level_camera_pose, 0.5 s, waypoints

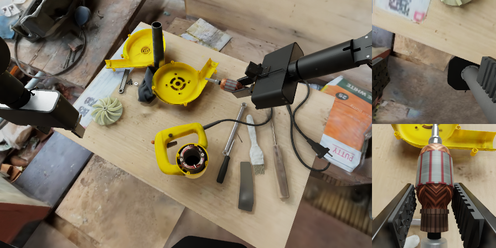R 117 498 311, -63 75 21, 38 5 93, 33. L -313 470 192, 1 100 -3, 99 -1 -13, 80. Camera 580, -5 92 39, 100 5 0
R529624328437575521538505593033 L422617298501600497599499487080

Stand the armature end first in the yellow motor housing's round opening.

R524606321447584511575541552000
